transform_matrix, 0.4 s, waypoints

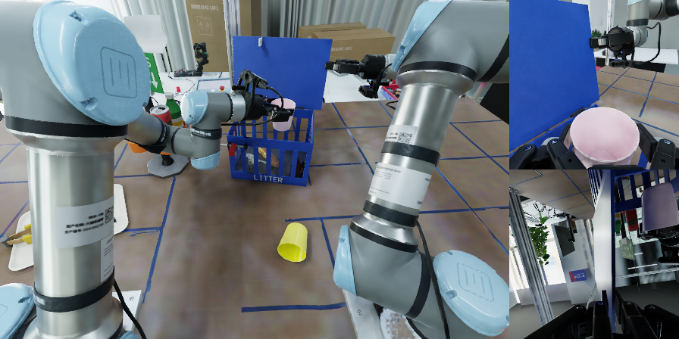R 675 -305 331, 15 99 2, -97 14 20, 13. L 558 -151 255, 49 -81 -31, -85 -52 0, 75. Camera -144 -25 651, 73 -3 -68, -6 -100 -2
right matrix: -0.199 -0.969 0.150 0.675 0.052 0.142 0.988 -0.305 -0.979 0.204 0.022 0.331; gripper: 0.013
left matrix: 0.159 -0.854 0.495 0.558 -0.265 -0.520 -0.812 -0.151 0.951 -0.002 -0.308 0.255; gripper: 0.075

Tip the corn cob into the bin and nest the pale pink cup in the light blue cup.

right matrix: -0.198 -0.969 0.150 0.675 0.052 0.143 0.988 -0.305 -0.979 0.203 0.022 0.331
left matrix: 0.162 -0.883 0.442 0.555 -0.282 -0.470 -0.836 -0.140 0.946 0.011 -0.325 0.261; gripper: 0.035
